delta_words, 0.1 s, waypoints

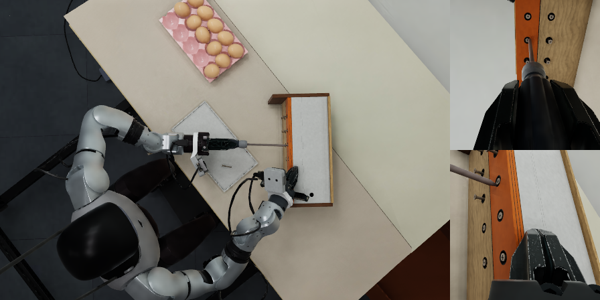R 183 1091 -11, 47 49 73, 81 -58 -13, 0. L 20 1123 56, 100 1 -2, -1 100 -1, 26. Camera 1221, 0 100 4, 100 0 0

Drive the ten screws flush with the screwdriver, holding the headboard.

R left 5 down 16 near 4 tipnear 2 tipleft 3 L left 6 up 2 away 1 tipaway 3 ccw 1 tipright 1 close 26
